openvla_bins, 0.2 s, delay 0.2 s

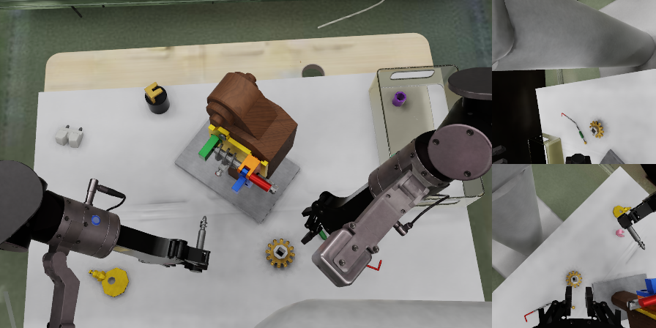R 93 102 693, -49 51 71, -69 -72 5, 17. L -72 135 736, 71 35 61, -68 17 71, 17. Camera 964, 0 -32 -95

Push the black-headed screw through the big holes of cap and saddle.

128 128 128 128 128 128 60 129 124 130 140 112 150 0
